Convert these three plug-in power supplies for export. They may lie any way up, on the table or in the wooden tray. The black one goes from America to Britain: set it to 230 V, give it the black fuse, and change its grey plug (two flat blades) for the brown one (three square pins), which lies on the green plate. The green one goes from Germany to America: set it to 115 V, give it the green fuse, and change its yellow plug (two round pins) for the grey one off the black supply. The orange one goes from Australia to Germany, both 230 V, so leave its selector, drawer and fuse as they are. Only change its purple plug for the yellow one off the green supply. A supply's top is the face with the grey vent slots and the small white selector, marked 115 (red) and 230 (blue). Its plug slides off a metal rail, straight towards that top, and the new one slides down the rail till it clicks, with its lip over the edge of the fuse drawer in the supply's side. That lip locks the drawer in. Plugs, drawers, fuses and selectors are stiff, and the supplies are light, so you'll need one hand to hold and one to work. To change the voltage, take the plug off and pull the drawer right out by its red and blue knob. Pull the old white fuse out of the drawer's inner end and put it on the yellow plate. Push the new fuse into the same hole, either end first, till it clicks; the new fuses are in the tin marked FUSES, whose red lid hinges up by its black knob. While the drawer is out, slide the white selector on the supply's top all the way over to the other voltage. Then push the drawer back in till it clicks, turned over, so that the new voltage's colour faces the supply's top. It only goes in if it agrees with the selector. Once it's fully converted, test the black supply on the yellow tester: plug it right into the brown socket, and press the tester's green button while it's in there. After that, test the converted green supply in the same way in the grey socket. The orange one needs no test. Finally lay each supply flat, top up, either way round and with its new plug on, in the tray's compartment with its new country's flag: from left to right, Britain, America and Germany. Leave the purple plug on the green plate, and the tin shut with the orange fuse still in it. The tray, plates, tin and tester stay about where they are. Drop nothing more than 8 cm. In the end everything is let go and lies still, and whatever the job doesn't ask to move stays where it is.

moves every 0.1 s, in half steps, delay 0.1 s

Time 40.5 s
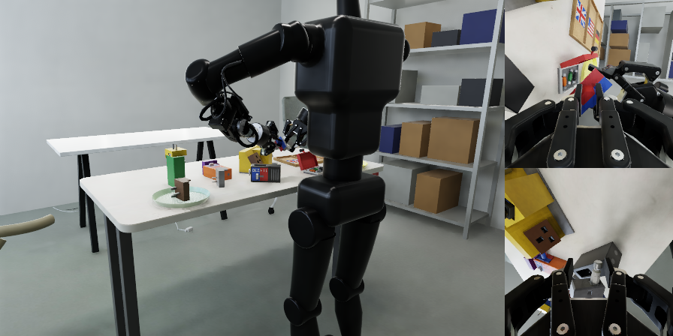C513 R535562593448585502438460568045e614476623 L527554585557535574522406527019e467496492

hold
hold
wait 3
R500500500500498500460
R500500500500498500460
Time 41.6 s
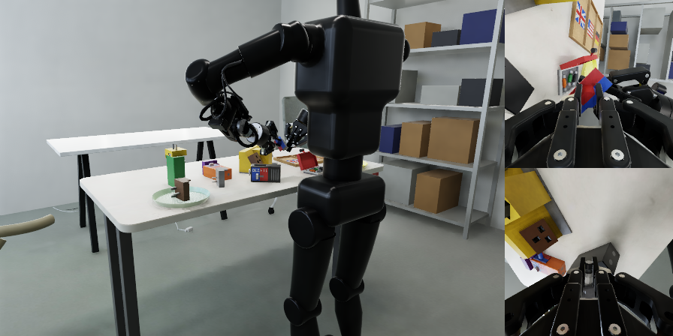C513 R535563593449586501436461567012e612475623 L527554585557535575522406527019e467496492

R496498502502500500488 L504500496
R498498502
hold
hold
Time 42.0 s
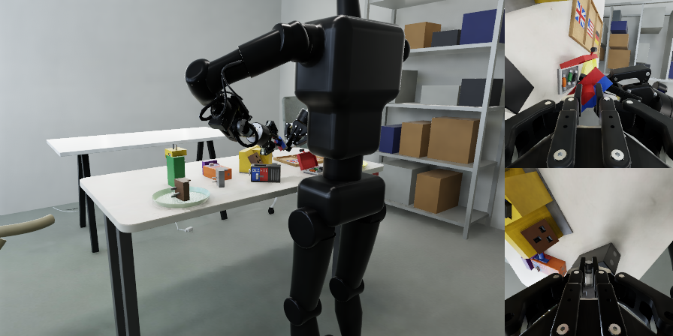C513 R535563593449586501436461567012e612475623 L527554585557535575522406527019e467496492

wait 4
Re480472499
Re476464496
hold
hold
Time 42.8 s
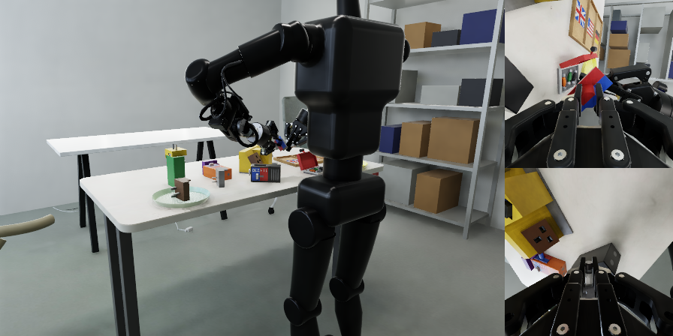C513 R535563593449586501436461566012e609471622 L527554585557535575522406527019e467496492

hold
R507504509e484464497
R515508519e488460497
R522512532
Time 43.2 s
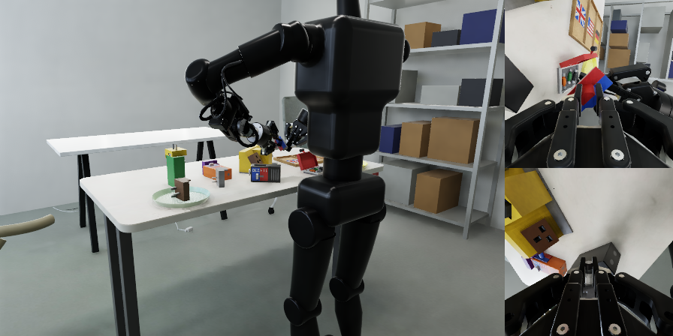C513 R535563593447585500436461566012e609469622 L527554585557535574521406527019e467496492

R531518544
R536522551502504496490 L496502502
R537520545 L496502502
R563514541501492488490 L492500505
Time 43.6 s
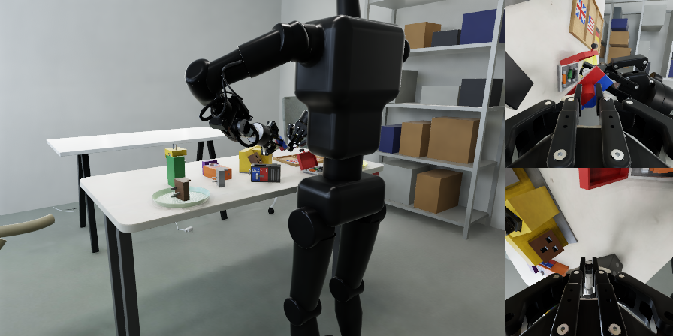C513 R539565600446584501436459565012e613466622 L528554584558535574521406528019e467496492

R585506546505480480490 L494500506
R608496566510470475490 L496500504
R625492573512462471490 L498498502
R631500580514462469490
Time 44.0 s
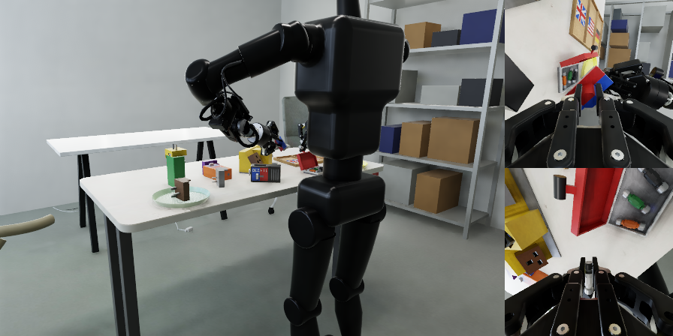C513 R556565610459591495419466547012e621458622 L528554584557535574521406527019e467497492

R627508575512462469490
R625524571510464471490
R623536569510464473490
R622548561508466471490
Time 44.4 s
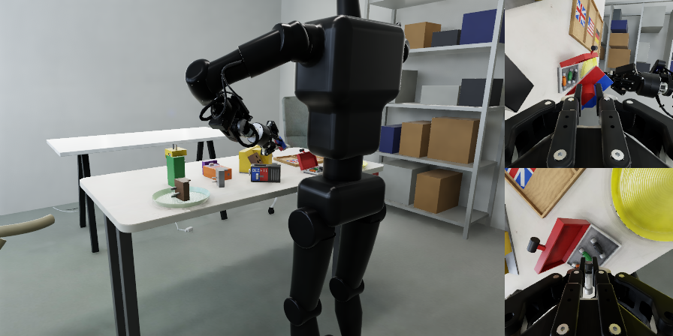C513 R580568625480598496403480515012e626451620 L527554584557535574521406527019e467497492

R618554557508466471490
R591552539506474478490
R570548525503484484490e493534510
R543548509499492490490
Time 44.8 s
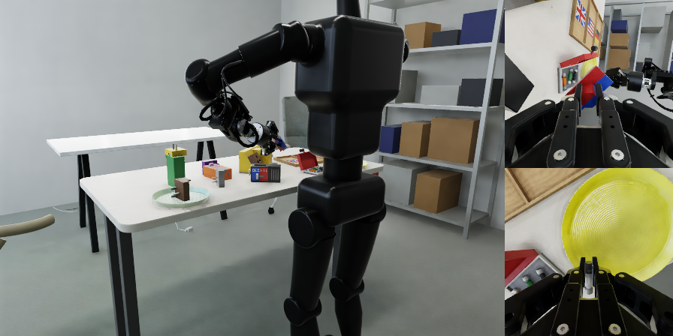C513 R600578637496600501400497491012e625456621 L527554584557535574522406527019e467496492

R524548500496498494490
R513542493
R509536493
R506520494
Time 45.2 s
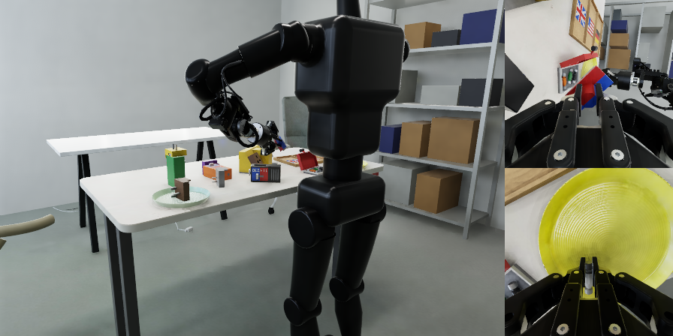C513 R603588638499600501401500487012e623463623 L527554584557535574522406527019e467496492

R508506495
R506498494
R506498494
R506498494
R506498494
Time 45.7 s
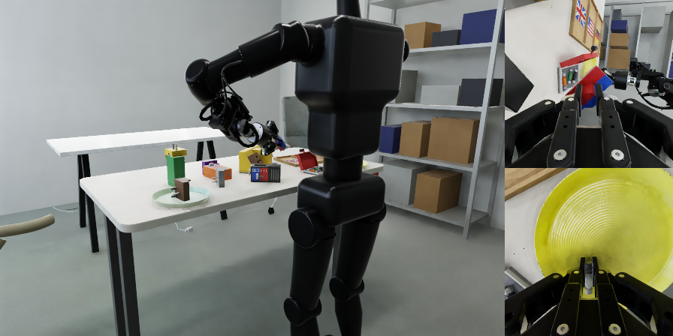C513 R604589638500600501401500487012e622465623 L527554584557535574522406527019e467496492

R504498496
R502498498
R502500498
hold
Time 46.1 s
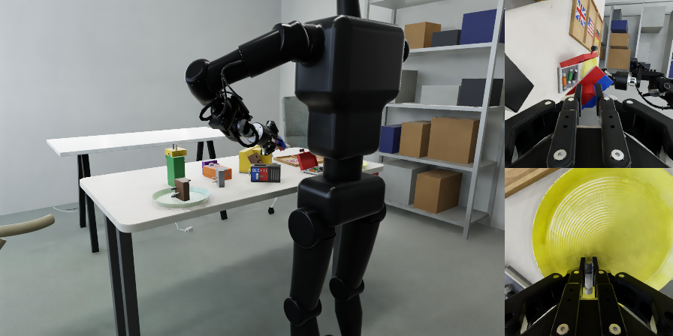C513 R604589638500600500401500488012e621465623 L527554584557535574522406527019e467496492

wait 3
R500500500500502500514
R500500500500502500512
R500480500500500500509
R500460500
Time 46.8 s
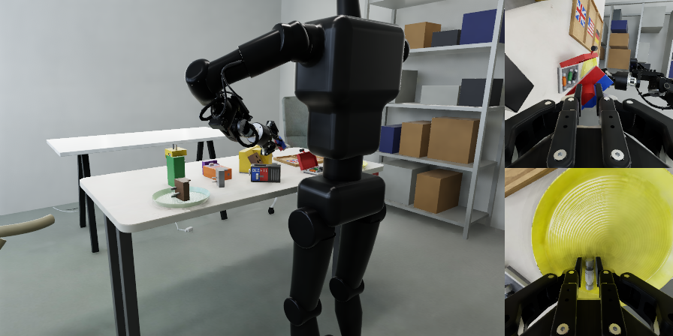C513 R604589637500600500401500488022e621464623 L527554584557535574522406527019e467496492

R482454495502496502500
R465456483502492502500
R428472463500486500500
R397484449500482500500
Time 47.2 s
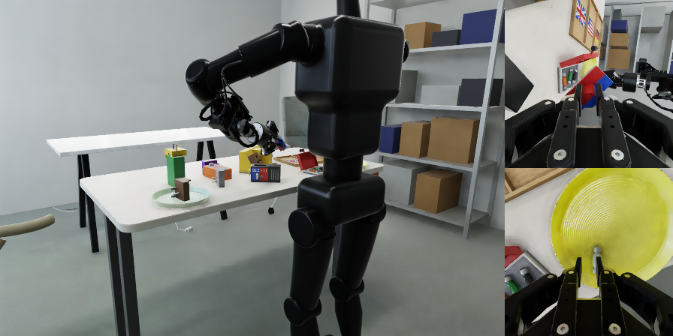C513 R599581634501600500401501484022e621458622 L527554584557535574522406527019e467496492

R392490442500478502500
R405492449500480502500
R434496463500486500500
R458498477500490500500
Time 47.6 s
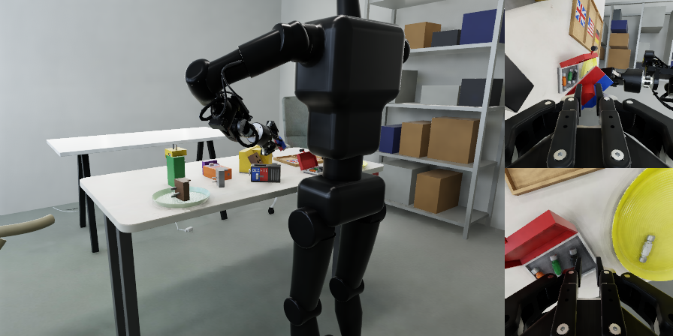C513 R580579624500600500404500472022e609457621 L527554584557535574522406527019e467496492

R483498491
R492498499
hold
hold
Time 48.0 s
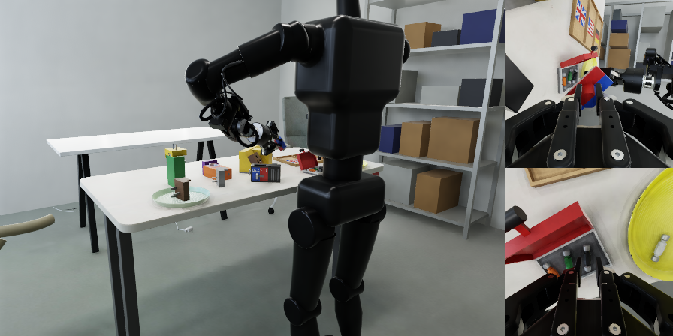C513 R577579622500600500405500469022e606458620 L527554584557535574522406527019e467496492

R496512502500496500500
R494526502500490500500
R496536498500490500500
R500540498
R502538500
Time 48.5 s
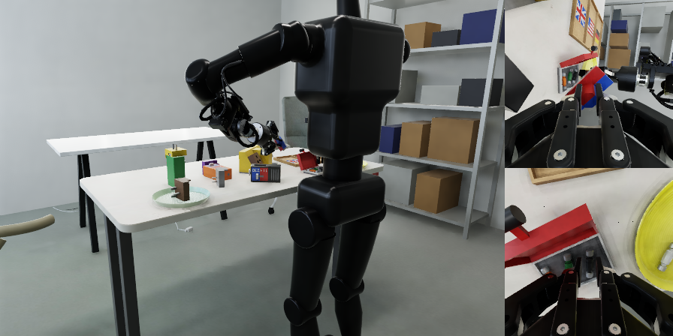C513 R576584622500600501407500464022e604462620 L527554584557535574522406527019e467496492

R502532500
R502518500
R502506500
hold
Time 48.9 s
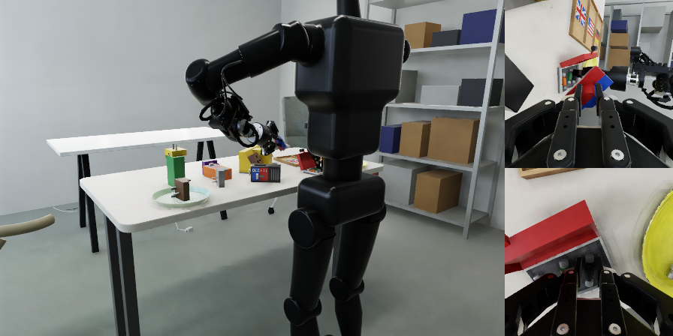C513 R576589622500600500407500463022e602466620 L527554584557535574522406527019e467496492

hold
R500502502500500500478
R500502500500500500478
R500500498498500500488
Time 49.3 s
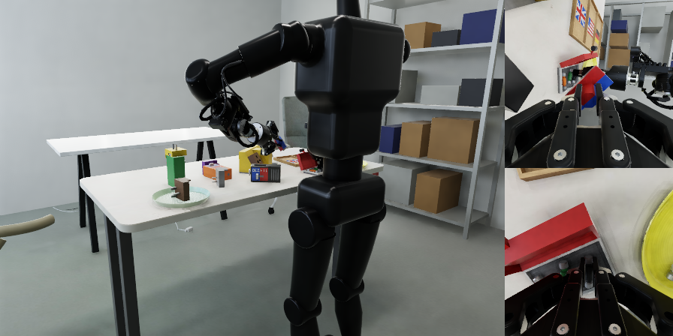C513 R576589622500600501407500464012e602466620 L527554584557535574522406527019e467496492

R500500498498500500488
R500500500500500500488
hold
hold
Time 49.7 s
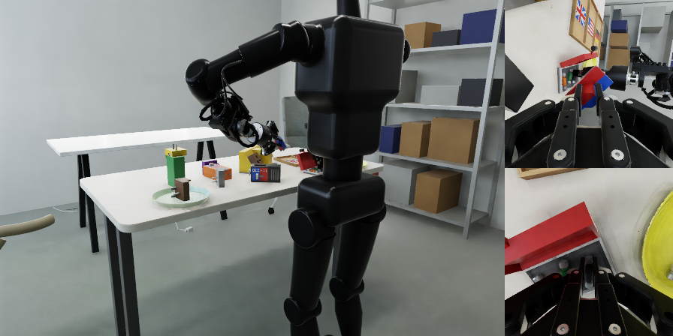C513 R576589622500600500407500463012e602466620 L527554584557535574522406527019e467496492

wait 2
R500474500
R500450500
R484436495495514508490
R473434484491528515490
R454444473486544525490
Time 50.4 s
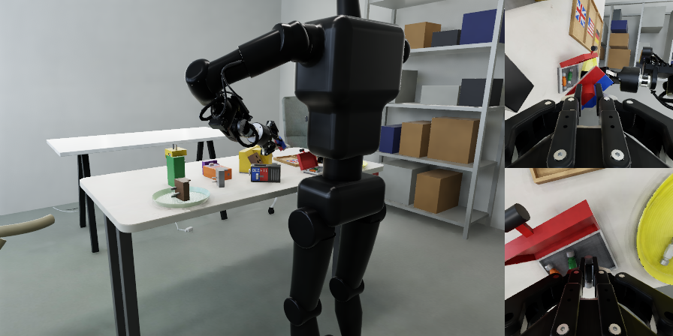C513 R574580620497600498405496470012e606460620 L527554584557535574522406527019e467496492

R440456466482558531490
R435462459479564535490
R435466455479564535490
R431470453478564532490
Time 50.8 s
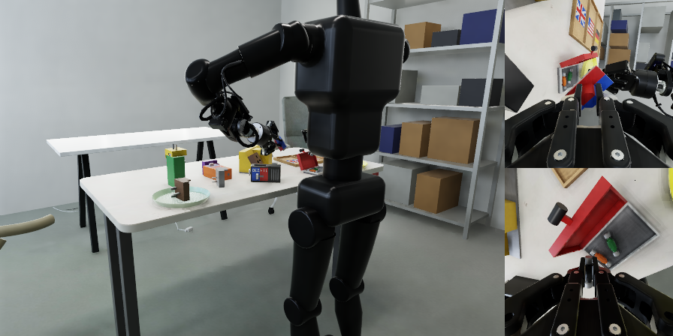C513 R562571613472596493405473514012e616457621 L527554584557535574522406527019e467496492

R425472451478564532490
R425480453482556525490
R427490453483546519490
R441490456489526511490
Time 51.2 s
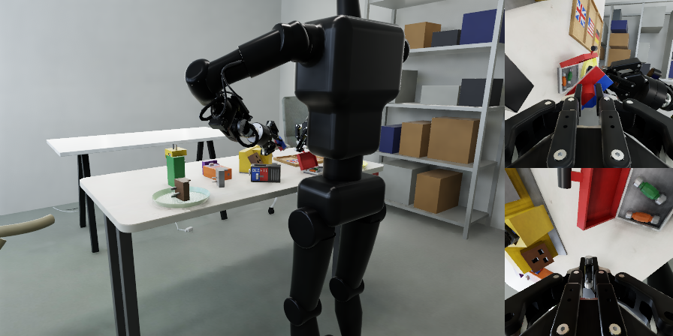C513 R546566605450587499428460557012e619464623 L527554584557535574522406527019e467496492

R463492459494510506490
R474488470
R482490473
R489492485
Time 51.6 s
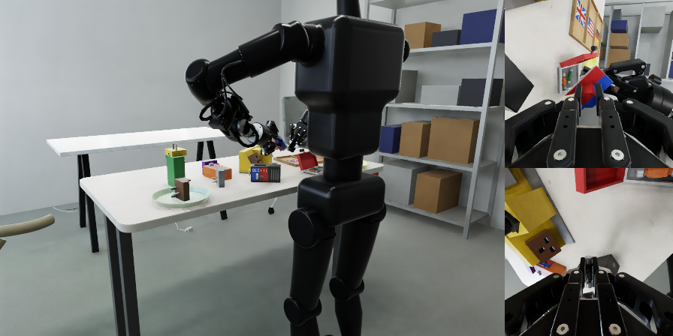C513 R539564599447585500435460564012e615469623 L527554584557535574522406527019e467496492

R495496492e488490499
R496498498e490490499
R498498498
hold
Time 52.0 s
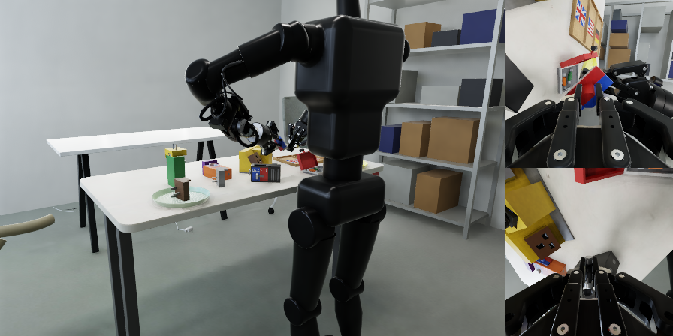C513 R538564597447585500435460564012e613468623 L527554584557535574522406527019e467496492

hold
hold
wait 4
R496498498
R494496494
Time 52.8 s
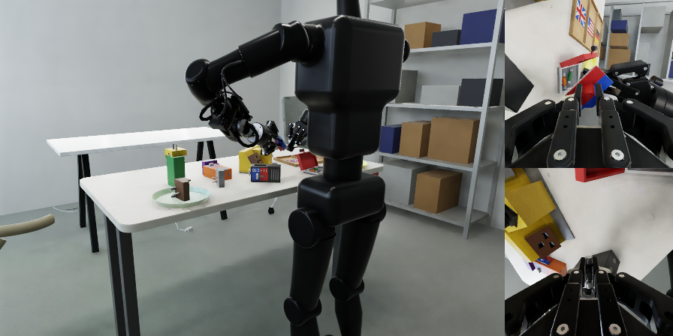C513 R538563597447585499435460564012e613468623 L527554584557535574522406527019e467496492

R491494489
R489492485
R489492485e472486494
R489494487e470482494
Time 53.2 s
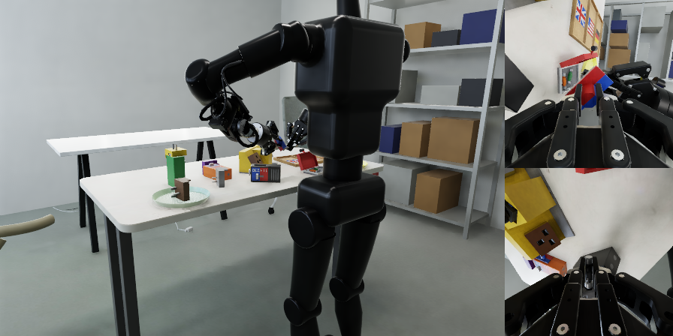C513 R537562595447585500435460565012e611468623 L527554584557535574522406527019e467496492

R492496493
R496498496
R496500498
hold
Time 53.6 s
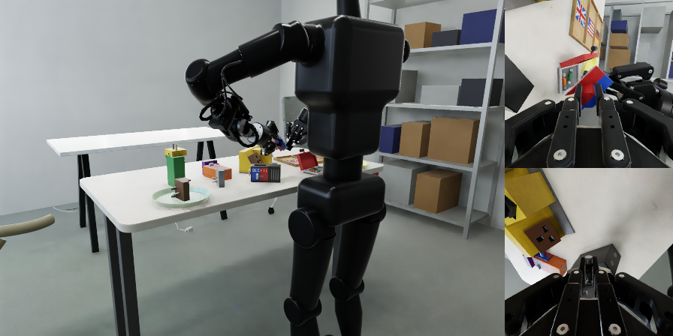C513 R536562594447585499435460565012e608466622 L527554585557535574522406527019e467496492

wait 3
R494498494
R493494489
R491492487
R491494487e476486492
R491494487e472482492
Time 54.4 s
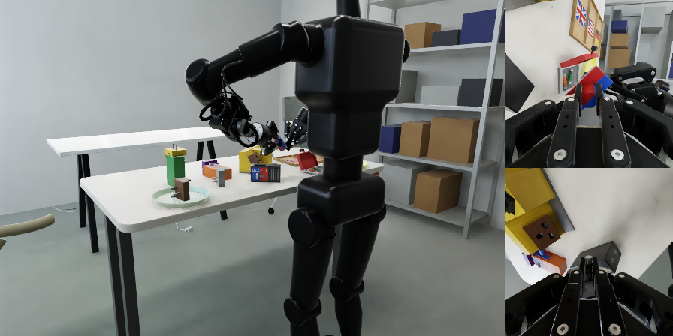C513 R535561593447585500435460565012e607465622 L527554585557535574522406527019e467496492

R491494487
R491494487
R493494487
R493494489
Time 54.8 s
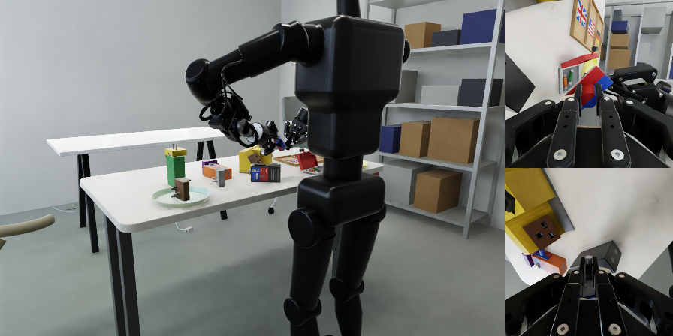C513 R534561592448585501435460565012e604463621 L527554584557535574522406527019e467496492

R493494489
R493494487
R493494487
R493494489
R493494489
R493494487
R493494487
R493494489
R493494489
R493494489
R495494490498498502540
R495496492498498502540
R502500500498500500540
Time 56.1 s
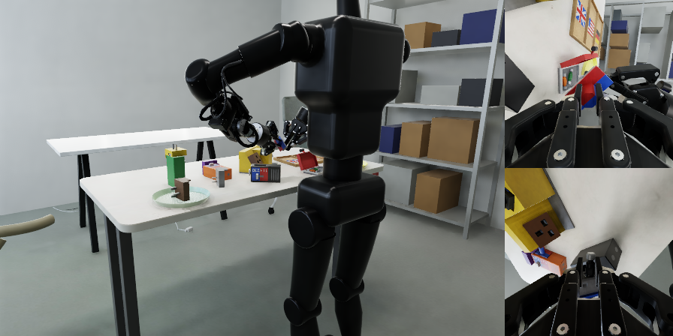C513 R534561591447585500435460565029e604463621 L527554584557535574522406527019e467496492

R505504508500500500525
R515494515502500500512e506478498 L490498493499510510490
R527488518e514468499 L481496487499522520490
R529480520508492501500 L463490481499536536490
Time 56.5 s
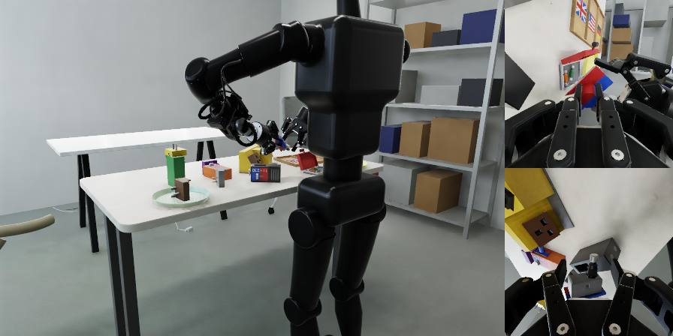C513 R535560592447585499435460564063e604461620 L527554583560537571527407526019e466494493

R531480520512484503500 L454490477499548546490
R515492515524468506500 L451486486501550548490
R499506510535454509500 L456490493503550548490
R492514501539446509500 L466492500503550548490
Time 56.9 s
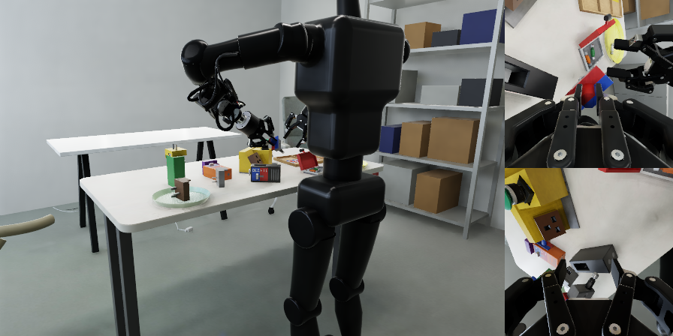C513 R538557595443582500426449545063e607456620 L521552578567558547561421511019e463483498

R490518501539444509500 L472494504501550548490
R488518501541444509500 L477494508501552548490
R488518501541444509500 L479496511501552548490
R484518499544446507500 L485496513501552546490
